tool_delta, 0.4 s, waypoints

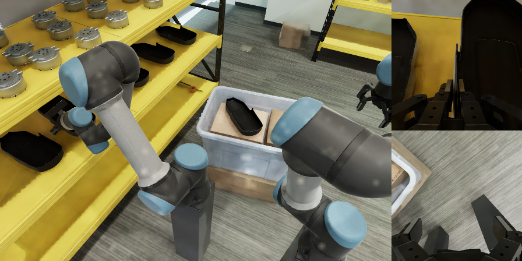R 596 647 670, -2 100 0, 43 0 -90, 85. L -612 870 852, -66 61 43, 49 -8 87, 6. Camera 952, 0 73 69, 100 0 0

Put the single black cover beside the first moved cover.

R602335542502499446500 L500500500500500500494
